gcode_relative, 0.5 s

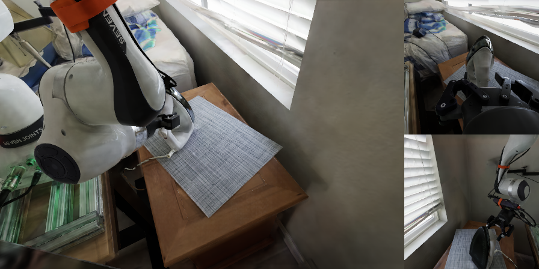R 300 -27 170, 48 69 -54, 82 -58 -2, 80. Camera 289 -495 548, 17 65 -74, 91 -39 -15

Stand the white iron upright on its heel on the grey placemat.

G91 G1 X-8.7 Y-12.9 Z59.5 A0.0 B0.0 C0.0 S86.8
